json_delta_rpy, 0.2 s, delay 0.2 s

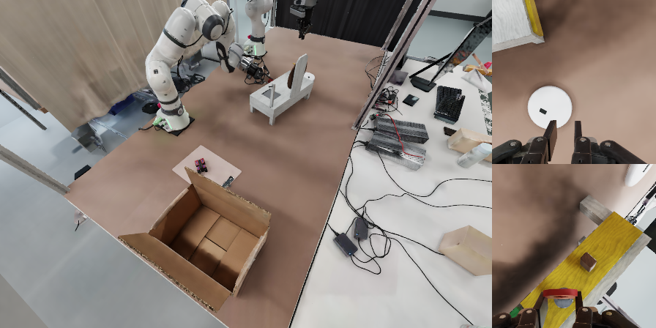R 350 49 98, 94 7 -34, 20 68 70, 33. L 429 339 289, -1 0 -100, -88 48 1, 22. Camera 853 -1111 864, -31 50 -81, 86 51 -2

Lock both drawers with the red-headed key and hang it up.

{"right": {"position": {"x": -0.3, "y": -0.6, "z": -2.4}, "rotation": {"roll": 11.7, "pitch": -3.2, "yaw": -0.5}, "grip": 0.00}}
